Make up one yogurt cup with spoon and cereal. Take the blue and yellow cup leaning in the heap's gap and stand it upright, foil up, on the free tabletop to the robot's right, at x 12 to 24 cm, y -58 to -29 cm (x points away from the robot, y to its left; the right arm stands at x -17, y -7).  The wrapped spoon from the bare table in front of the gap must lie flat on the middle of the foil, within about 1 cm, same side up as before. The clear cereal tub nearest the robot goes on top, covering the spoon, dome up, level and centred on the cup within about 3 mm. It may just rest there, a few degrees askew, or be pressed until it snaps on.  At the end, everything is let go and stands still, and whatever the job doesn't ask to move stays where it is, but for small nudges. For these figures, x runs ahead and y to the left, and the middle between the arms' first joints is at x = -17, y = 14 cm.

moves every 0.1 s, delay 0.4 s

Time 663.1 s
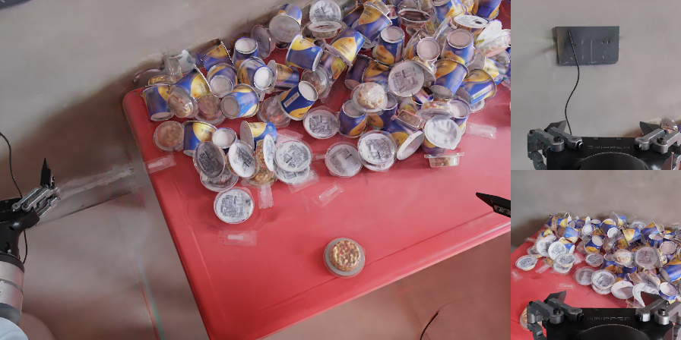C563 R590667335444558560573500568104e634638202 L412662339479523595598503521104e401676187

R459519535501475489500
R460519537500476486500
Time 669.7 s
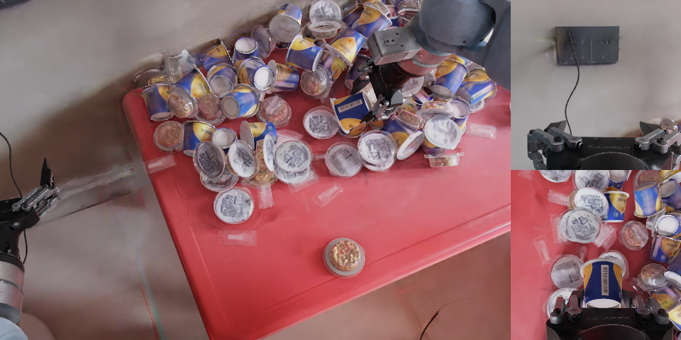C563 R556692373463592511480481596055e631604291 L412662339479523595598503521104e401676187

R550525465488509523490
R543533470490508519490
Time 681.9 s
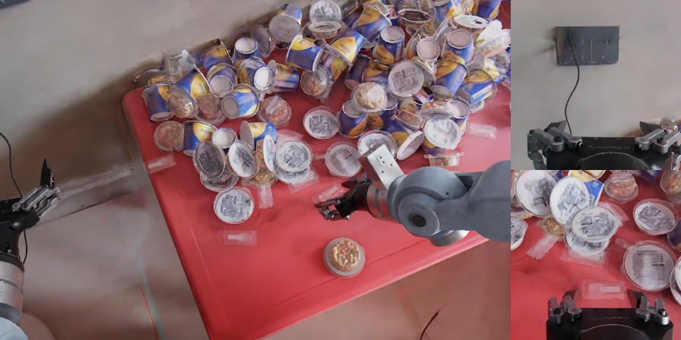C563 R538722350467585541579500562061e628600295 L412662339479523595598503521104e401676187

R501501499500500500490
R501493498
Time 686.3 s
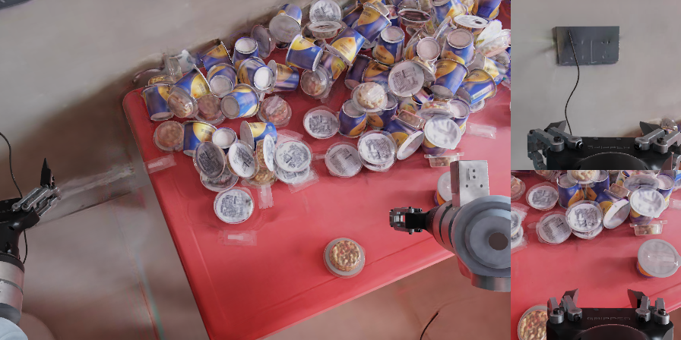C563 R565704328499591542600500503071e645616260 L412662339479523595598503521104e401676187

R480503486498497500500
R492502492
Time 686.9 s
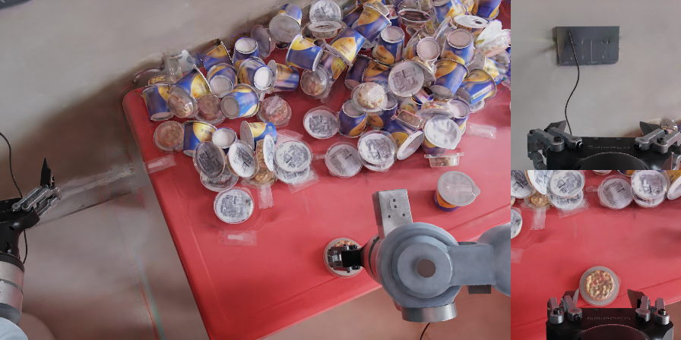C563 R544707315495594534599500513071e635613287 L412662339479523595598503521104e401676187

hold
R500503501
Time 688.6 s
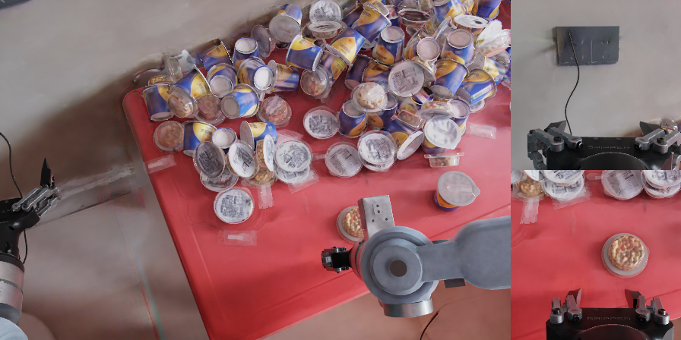C563 R543719319496594533599500513045e630614295 L412662339479523595598503521104e401676187

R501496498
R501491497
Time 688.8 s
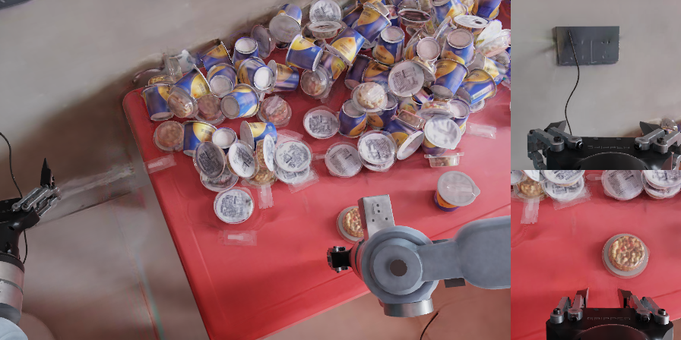C563 R543719319496594533599500512042e630614295 L412662339479523595598503521104e401676187

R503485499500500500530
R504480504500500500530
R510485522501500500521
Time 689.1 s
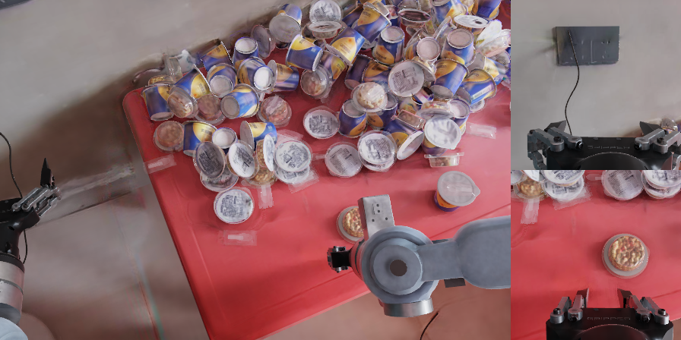C563 R543719319496594533599500513042e630614294 L412662339479523595598503521104e401676187

R515492539501500500506
R517500539
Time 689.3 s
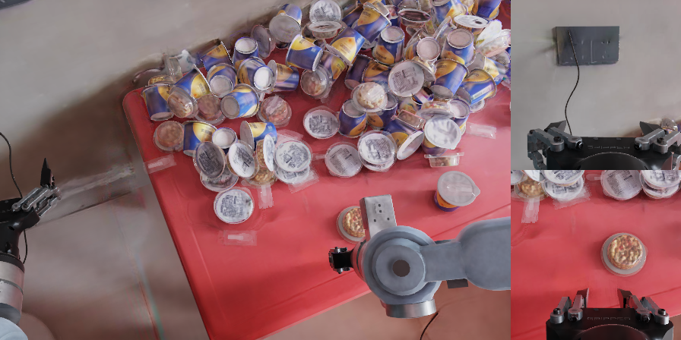C563 R544716318496594533599500513050e631613292 L412662339479523595598503521104e401676187

R513503533
R506510520
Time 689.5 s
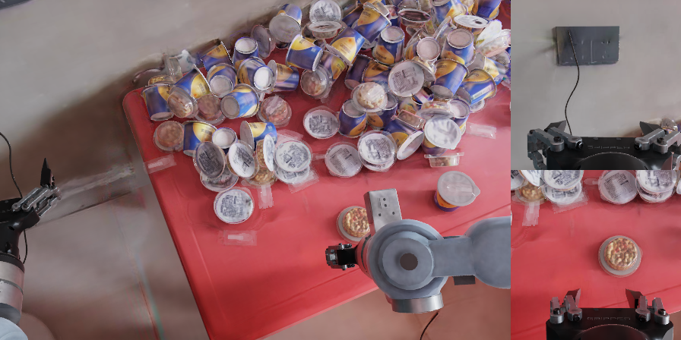C563 R545713321496594533599500514070e633613289 L412662339479523595598503521104e401676187

R502515513
R500516505
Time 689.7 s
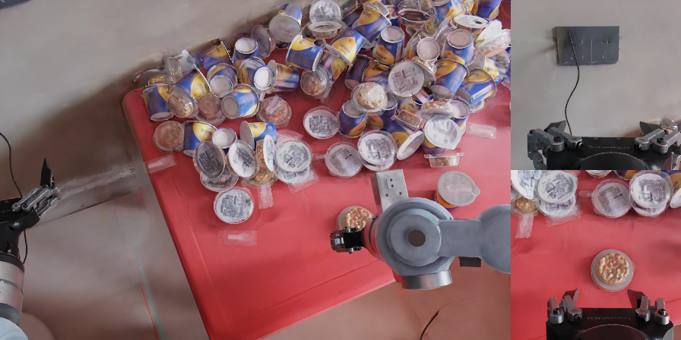C563 R549713329496594533599499513071e635612286 L412662339479523595598503521104e401676187

R501513503
R501508502
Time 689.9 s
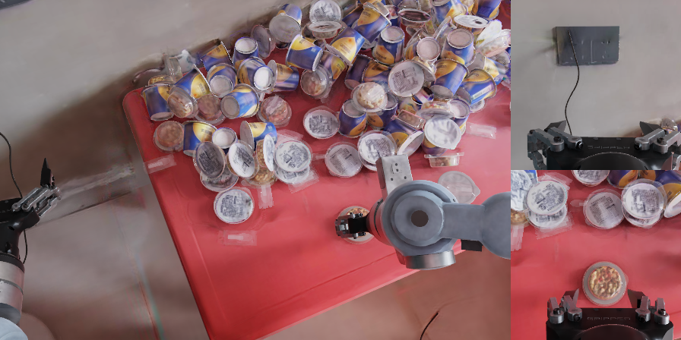C563 R550715334496594534599500513071e635612287 L412662339479523595598503521104e401676187

R501504501
R500502500500500500470
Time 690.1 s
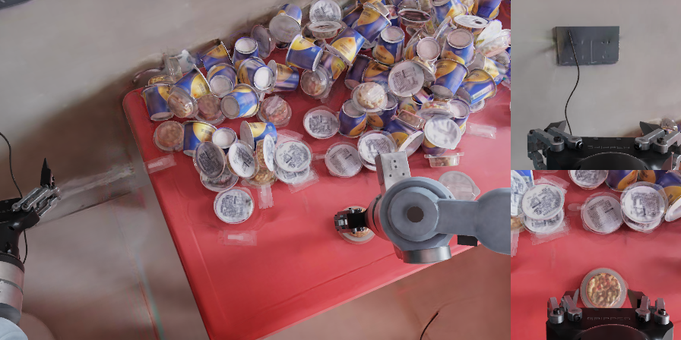C563 R550718335496594533599500513071e634613288 L412662339479523595598503521104e401676187

R500502500500500500470
R500502500500500500479
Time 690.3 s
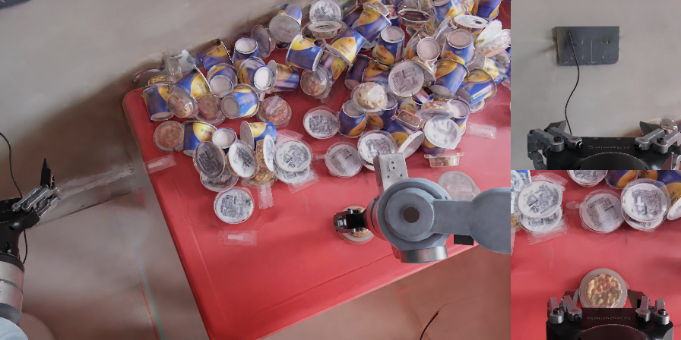C563 R550719335496594533599499513071e634613289 L412662339479523595598503521104e401676187

R500501500500500500489
R500501500500500500489
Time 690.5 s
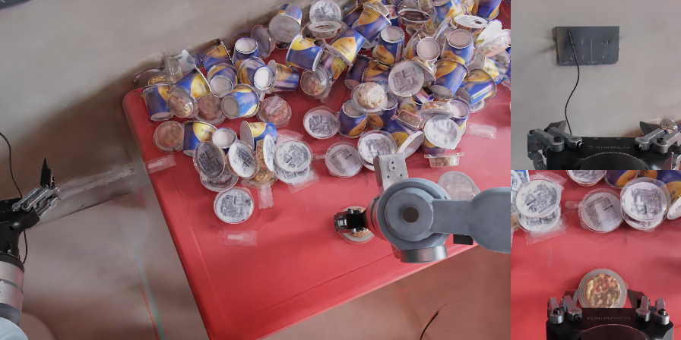C563 R550719335496594533599499512063e634613289 L412662339479523595598503521104e401676187

R500501500500500500489
R500494500
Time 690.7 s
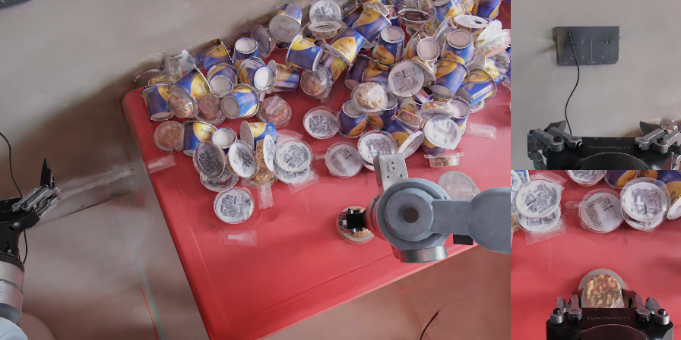C563 R550719335496594533599500512053e634613289 L412662339479523595598503521104e401676187

R501487500
R509469503500502500490
R516455506500503501490
R529455514502506501490
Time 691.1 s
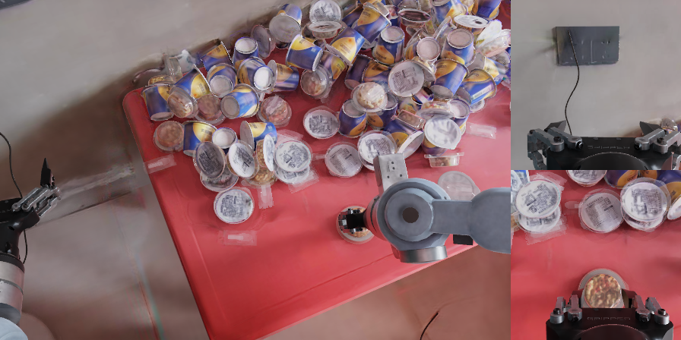C563 R550719335496594533599499512053e634613288 L412662339479523595598503521104e401676187

R542463517502509501490
R553480519501511500490
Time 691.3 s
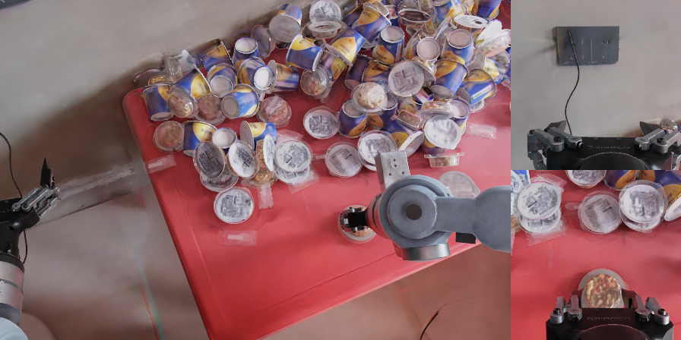C563 R553711335497595532599499511053e637612283 L412662339479523595598503521104e401676187

R560491522501513500490
R560498520501513500490
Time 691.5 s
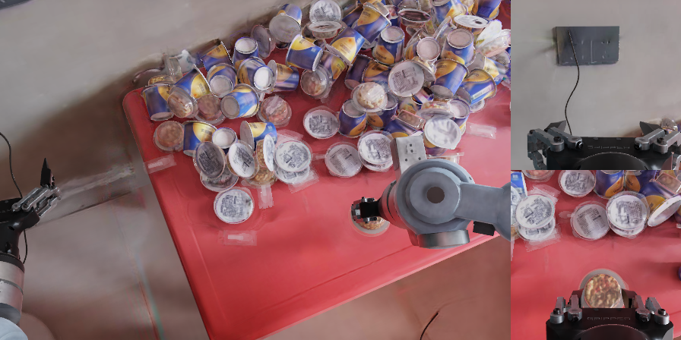C563 R558705336498595532600499508053e640613276 L412662339479523595598503521104e401676187

R558500520501512500490
R545503515500509500490
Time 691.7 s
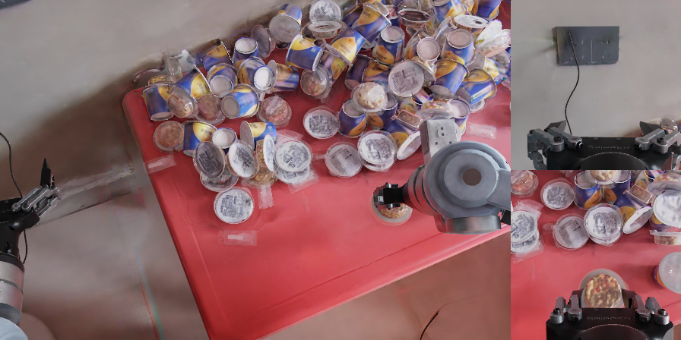C563 R568700340500594533600500501053e644616267 L412662339479523595598503521104e401676187

R534505512501508500490
R518505507501504500490
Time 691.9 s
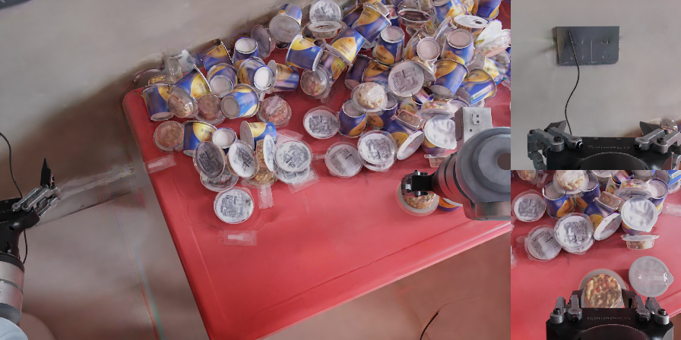C563 R580700343503594533600499492053e645618259 L412662339479523595598503521104e401676187

R509506502
R503504500e500494501
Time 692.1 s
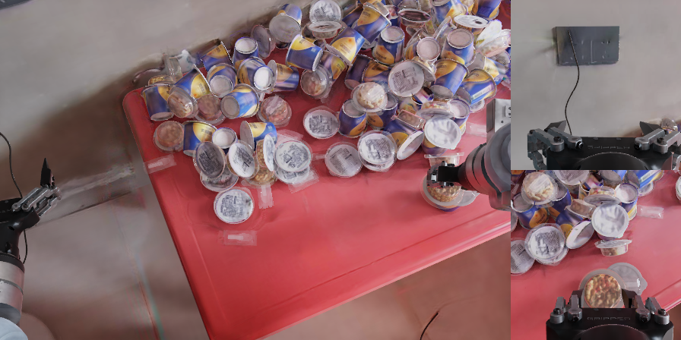C563 R590700346506594533599499485053e646619255 L412662339479523595598503521104e401676187

R502502499e500494501
hold
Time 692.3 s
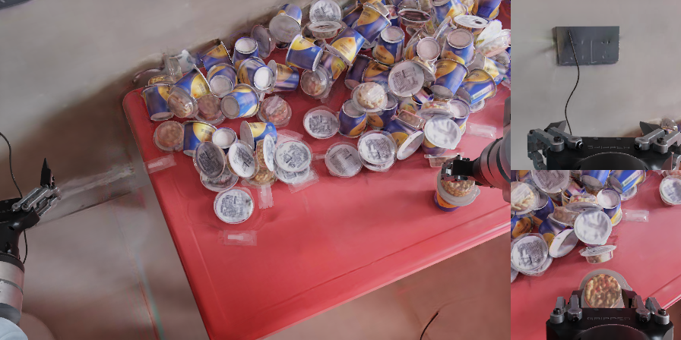C563 R595701348507594534598499482053e646620253 L412662339479523595598503521104e401676187

hold
hold
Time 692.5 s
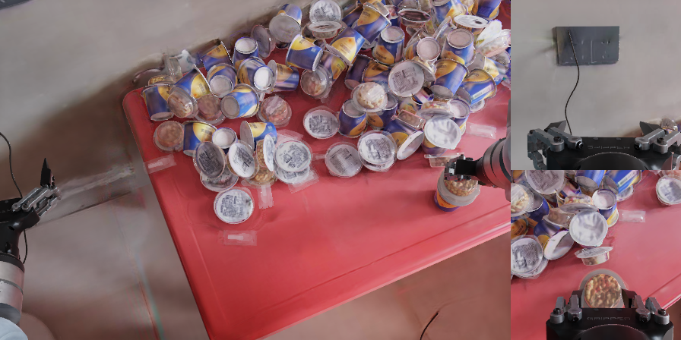C563 R595702347507594533598500482053e647619253 L412662339479523595598503521104e401676187

hold
hold
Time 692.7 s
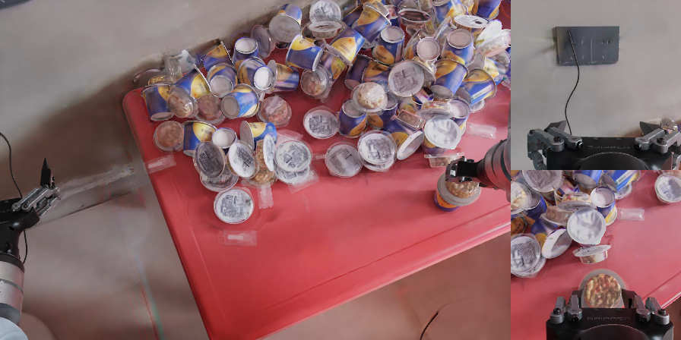C563 R595702347507594533598499482053e647618253 L412662339479523595598503521104e401676187

hold
hold
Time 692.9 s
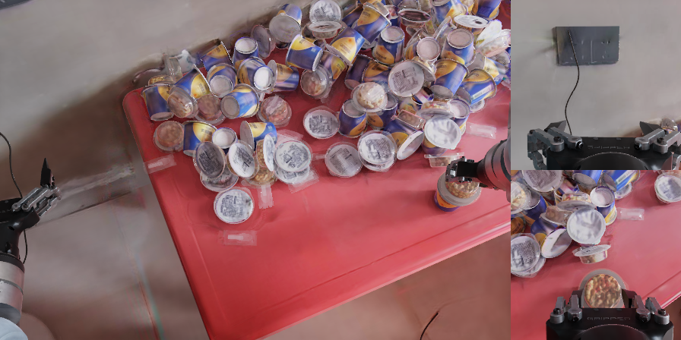C563 R595702348507594533598499482053e647618253 L412662339479523595598503521104e401676187

R500501500
R500502500
R500505500
R500508499
R501509498
R501509498
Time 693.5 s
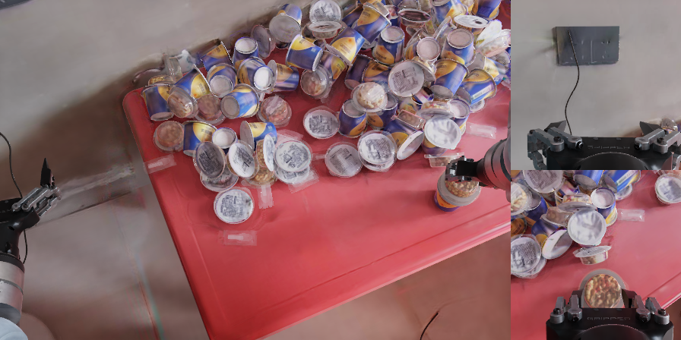C563 R595702348507594534598499482053e647618253 L412662339479523595598503521104e401676187

R501506499
R501505498
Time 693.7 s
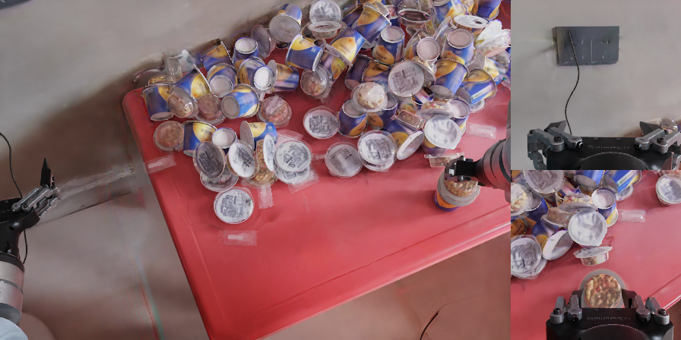C563 R595703348507594534598500482053e647618253 L412662339479523595598503521104e401676187

R500503499
R500502498
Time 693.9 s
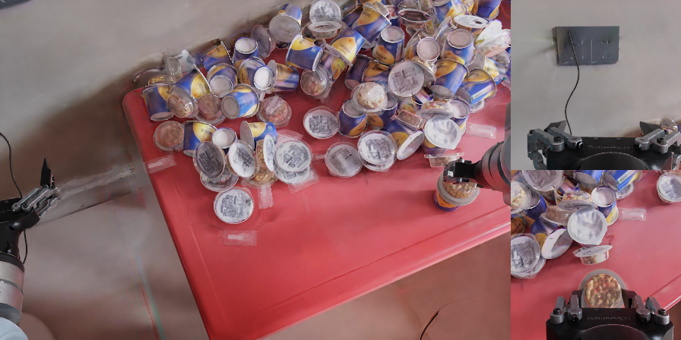C563 R595704348507594534598500482053e647618253 L412662339479523595598503521104e401676187

R501502498
R501502498
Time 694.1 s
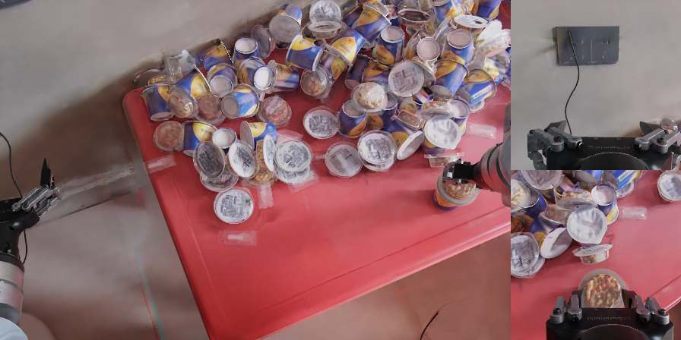C563 R595705348507594534598500482053e646618254 L412662339479523595598503521104e401676187

R501502498e500495501
R501502498
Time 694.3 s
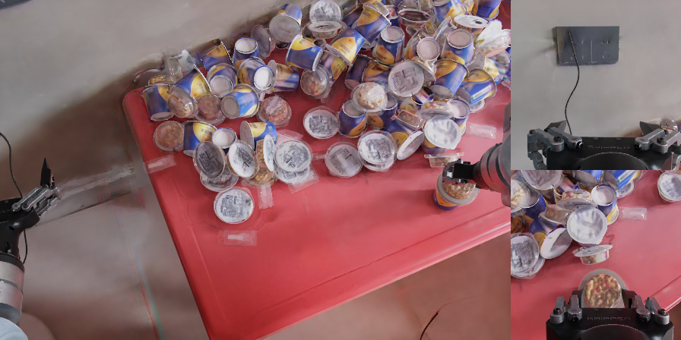C563 R595705348507594534598500482053e646618254 L412662339479523595598503521104e401676187

R501502498
R501502498
R501502498
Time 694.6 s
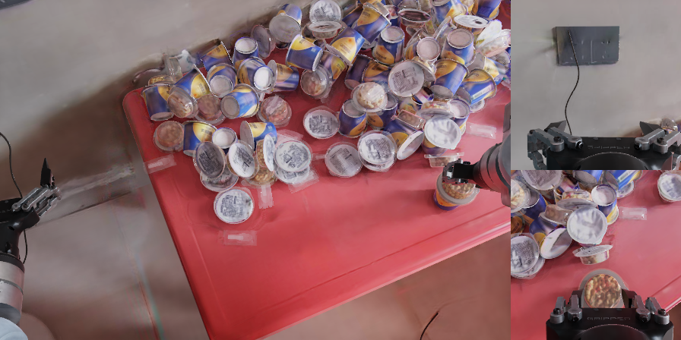C563 R595705348507594534598500482053e646617254 L412662339479523595598503521104e401676187

R500502498
R500502498
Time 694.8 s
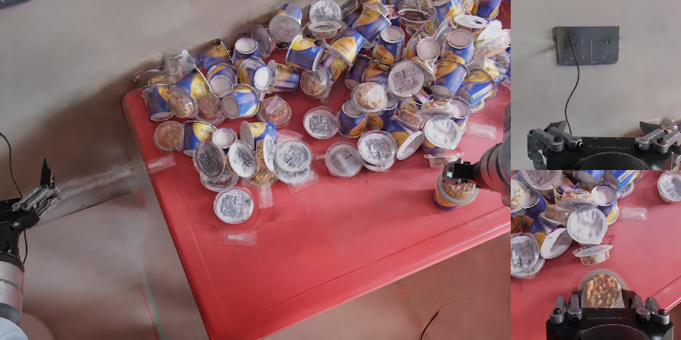C563 R595705348507594534598500482053e646616254 L412662339479523595598503521104e401676187

R500502498
R500502498
R500502498499500500522
R500501498499500500522
R501499498499500500517
R500497500500500500505
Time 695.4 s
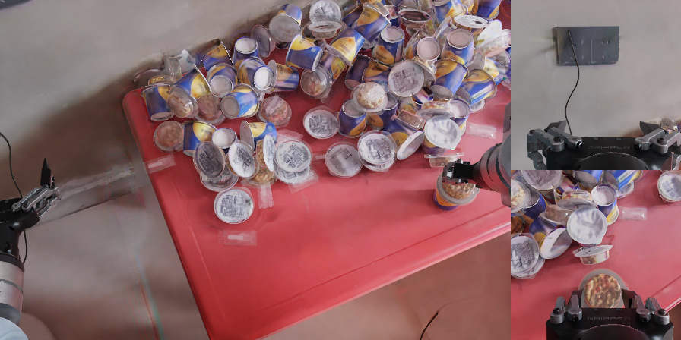C563 R595705348507594534598500482053e646616254 L412662339479523595598503521104e401676187

R499488498
R499479495
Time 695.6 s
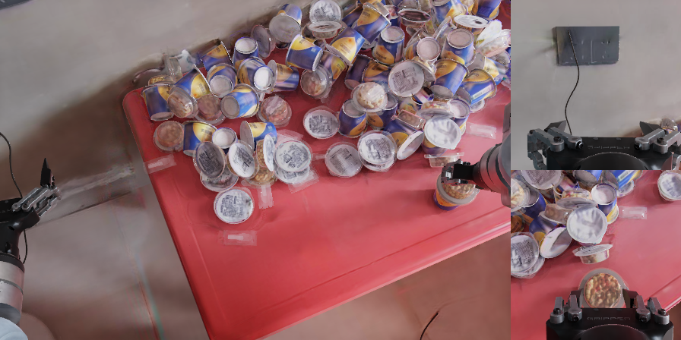C563 R595706348507594533598499482069e646616254 L412662339479523595598503521104e401676187

R497470493
R497466492
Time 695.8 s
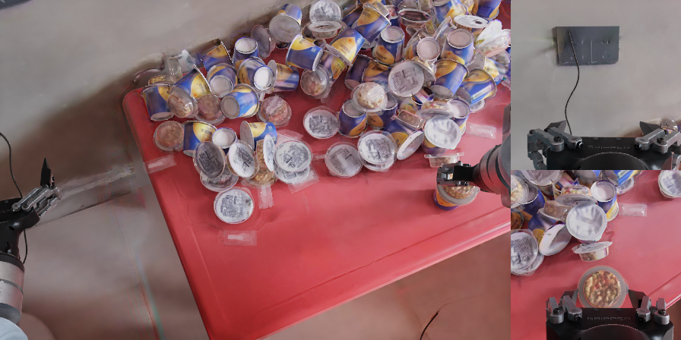C563 R595706347507594532598499482074e646616254 L412662339479523595598503521104e401676187

R497472495
R498481498e501493494
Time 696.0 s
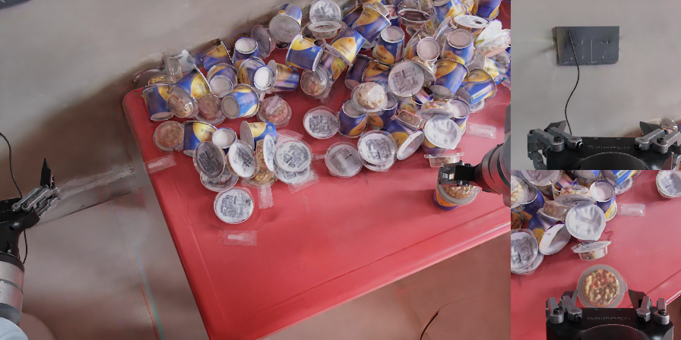C563 R595703346507595532598499481074e647617252 L412662339479523595598503521104e401676187

R499491499e500491498
R500497499
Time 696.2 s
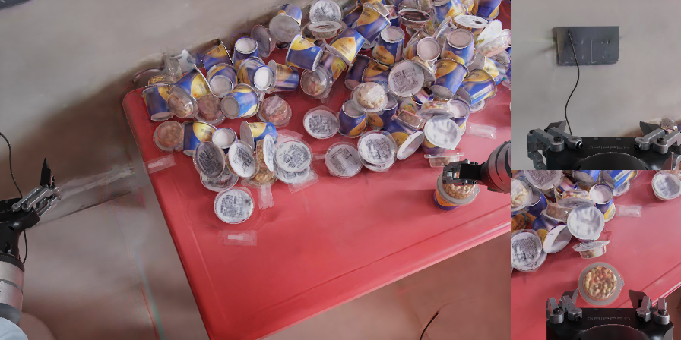C563 R595696343507595532598499481074e647618250 L412662339479523595598503521104e401676187

hold
R499498501
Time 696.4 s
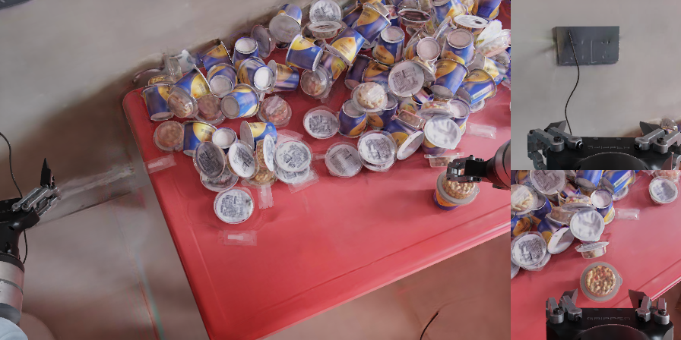C563 R594692343507594533598499482074e647617249 L412662339479523595598503521104e401676187

R499498501
R499498501
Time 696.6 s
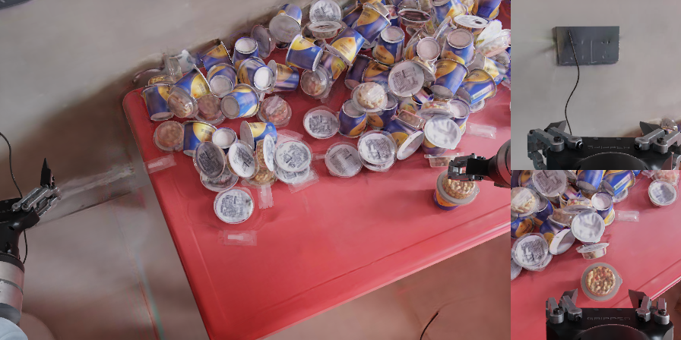C563 R594692342507594532598499482074e647616248 L412662339479523595598503521104e401676187

R499498501
R500498501
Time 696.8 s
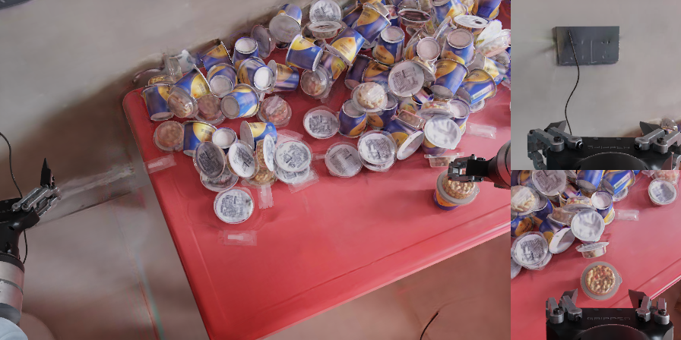C563 R594692342507594532598499482074e647616248 L412662339479523595598503521104e401676187

hold
hold
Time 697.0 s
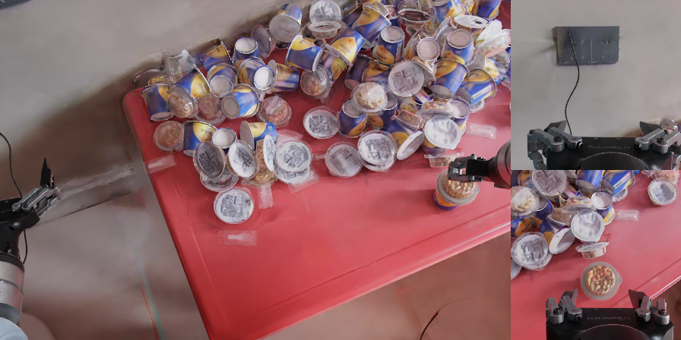C563 R594692342507594532598499482074e647616248 L412662339479523595598503521104e401676187

hold
hold
